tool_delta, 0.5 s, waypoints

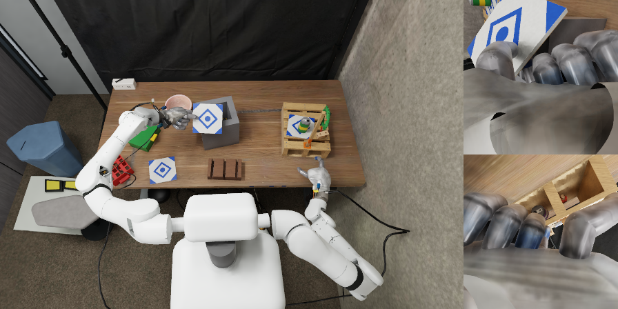R 368 1261 592, -47 53 70, -86 -12 -49, 95, tips -57 -118 216, -67 -232 217, -19 -163 137, 1 -167 131, 22 -172 125. L -174 1085 770, 95 27 -18, -11 80 59, 4, tips -37 154 210, -38 182 214, -11 152 136, 10 155 132, 31 158 127. Camera 1350, -1 89 46, 100 1 0

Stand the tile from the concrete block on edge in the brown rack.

R500500500500500500500t500500500 L513459529483529561496i500500500
